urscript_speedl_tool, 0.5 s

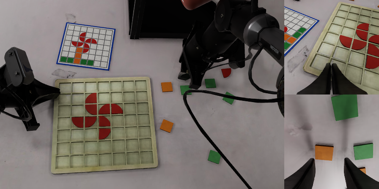R 167 677 422, -17 98 6, -11 4 -99, 38. L -128 670 337, 76 56 33, 41 -2 -91, 0. Camera 702, 9 89 45, 100 -10 0

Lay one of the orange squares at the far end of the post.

speedl(in_tool([0.007, -0.009, 0.005, -0.02, -0.01, 0.09]), a=5) # right
rq_move(157) # right
speedl(in_tool([0.000, 0.000, 0.000, 0.00, 0.00, 0.00]), a=5) # left
rq_move(255) # left
